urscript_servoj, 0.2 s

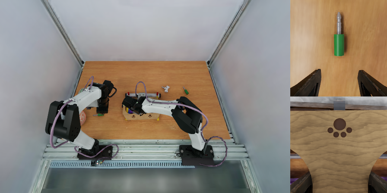R joints 61 118 83 -42 28 56, 282 25 52, 50 -7 -87, 0 -100 8, 60. L joints -14 92 59 -62 -14 -112, 249 285 75, -3 26 -97, 99 11 0, 47. Camera -107 4 858, 51 0 -86, 0 -100 0
servoj([1.0570, 2.0593, 1.4451, -0.7398, 0.4916, 0.9697]) # right
rq_move(90) # right
servoj([-0.2463, 1.6061, 1.0252, -1.0836, -0.2470, -1.9481]) # left
rq_move(125) # left

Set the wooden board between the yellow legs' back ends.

servoj([1.0408, 1.9930, 1.3551, -0.6187, 0.4644, 0.9667]) # right
rq_move(199) # right
rq_move(124) # left
